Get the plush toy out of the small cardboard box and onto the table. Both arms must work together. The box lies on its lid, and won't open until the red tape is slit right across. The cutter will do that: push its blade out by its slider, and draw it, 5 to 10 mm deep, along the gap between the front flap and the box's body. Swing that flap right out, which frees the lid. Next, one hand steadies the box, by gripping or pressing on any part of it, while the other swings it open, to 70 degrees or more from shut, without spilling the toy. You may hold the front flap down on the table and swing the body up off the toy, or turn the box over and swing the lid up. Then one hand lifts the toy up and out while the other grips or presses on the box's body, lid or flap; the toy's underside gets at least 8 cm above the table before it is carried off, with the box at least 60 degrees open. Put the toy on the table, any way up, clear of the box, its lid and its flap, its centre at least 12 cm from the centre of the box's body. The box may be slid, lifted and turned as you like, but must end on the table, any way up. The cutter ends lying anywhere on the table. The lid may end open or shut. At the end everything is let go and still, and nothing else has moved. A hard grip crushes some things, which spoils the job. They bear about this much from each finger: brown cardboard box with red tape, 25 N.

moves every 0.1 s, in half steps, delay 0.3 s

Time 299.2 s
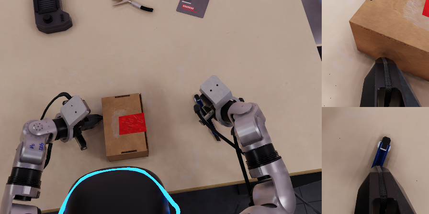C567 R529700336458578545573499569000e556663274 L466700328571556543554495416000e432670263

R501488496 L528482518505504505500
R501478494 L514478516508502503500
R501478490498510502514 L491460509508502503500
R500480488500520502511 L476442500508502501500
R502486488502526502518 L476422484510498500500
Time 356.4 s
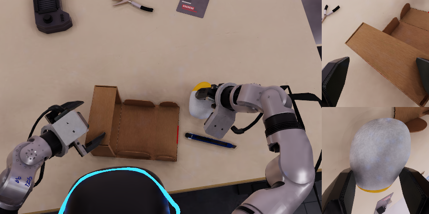C567 R528694339458583536415450518048e557645283 L463676319555552565558533425081e420663251

R516496486496500497527 L433444486512502498500
R521476479496500497508 L429446485512502498500
R518474476 L440452493512502500500
R515466478504498501500 L469460501514502500500
R515464480508498501500 L489470506512502500500
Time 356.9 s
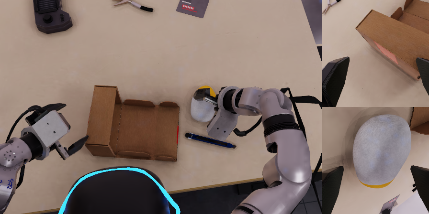C567 R531696339460584536414452519080e557645283 L453672315552556565559531426081e417660247

R515462484510500501500 L497478506510502501500
R508468489510498503500 L497482506508502501500
R508474489510500501500 L497482506508500501500
R507478491510500501500 L497482506508500501500
R507482493510500501500 L497484504508500501500
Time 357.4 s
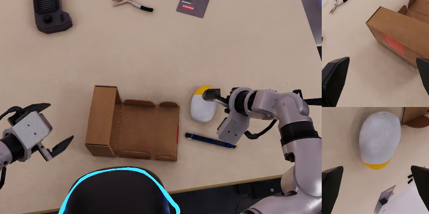C567 R535688335460582540415451516081e563641277 L447669314553554566559532426081e415658243

R507484495508500503500 L500488502
R509486495508500501500 L502494502
R509488495506500501500 L500500500
R509488493506500501500
R507494495
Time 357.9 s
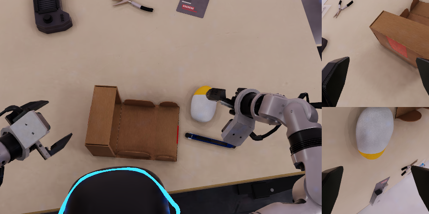C567 R537683334458578546415448512081e566638273 L447667315552552567559535427081e415658243

R505500495
R503502496
R505504497
R507504495
R507504495
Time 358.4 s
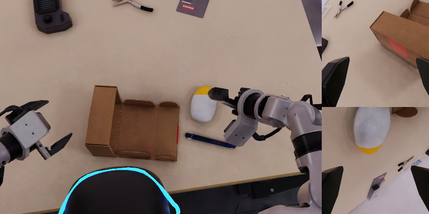C567 R537681334457576549416447510081e566636271 L447667315552552568559535427081e415658243

R505504497
hold
hold
hold
hold
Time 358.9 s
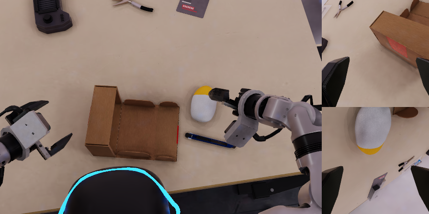C567 R538681334458576549416447510081e567636271 L447667315552552568559535427081e415658243

hold
hold
hold
hold
hold
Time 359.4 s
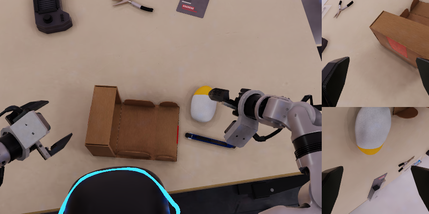C567 R538681334458576548416447510081e567636271 L447667315552552568559535427081e415658243

hold
hold
hold
hold
hold
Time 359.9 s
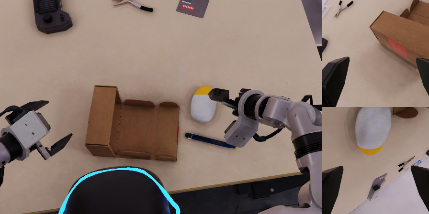C567 R538681334458577548416447510081e567636271 L447667315552552568559535427081e415658243

done
